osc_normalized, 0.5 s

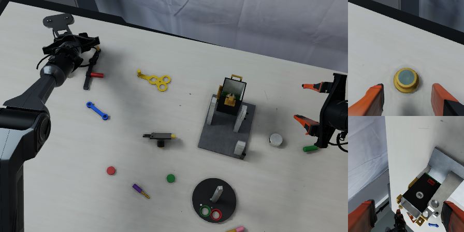R 492 -241 202, 51 58 -64, -76 -5 -65, 70. L 630 435 48, 68 35 -64, 46 -89 0, 49. Camera 68 -32 895, 41 10 -91, 25 -97 0

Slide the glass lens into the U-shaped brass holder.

[0.000, 0.000, 0.000, 0.000, 0.000, 0.000, -0.38, 0.089, 0.044, -0.091, 0.000, 0.000, 0.000, 0.06]
